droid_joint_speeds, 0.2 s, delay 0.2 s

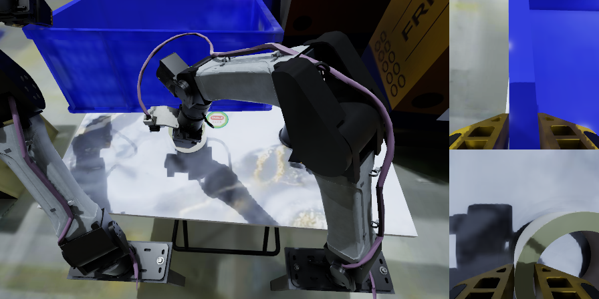R joints 47 120 89 -41 -11 -45, 293 131 58, 7 35 -93, 100 4 9, 14. L joints 30 125 147 -84 16 22, 444 435 285, 53 -2 -85, 6 -100 6, 21. Camera -61 -1 562, 54 3 -84, 4 -100 -1

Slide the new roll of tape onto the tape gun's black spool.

[0.00, -0.04, -0.03, 0.02, -0.02, 0.01, 1.00, 0.00, 0.00, 0.00, 0.00, 0.00, 0.00, 1.00]
